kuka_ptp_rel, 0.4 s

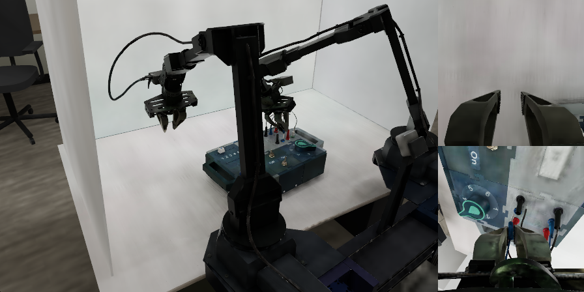R joints 35 28 0 -10 89 118, 314 -103 135, -26 -40 -88, 94 11 -33, 6. L joints -8 13 12 1 46 -5, 462 226 177, 32 -2 -95, -7 -100 0, 24. Camera -363 627 672, 69 -49 -53, -58 -82 0

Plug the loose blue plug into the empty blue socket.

R: PTP_REL {A1 -0.32, A2 0.98, A3 0.35, A4 0.03, A5 -0.64, A6 -0.03}
R: GRIP(0.0)
L: GRIP(23.9)
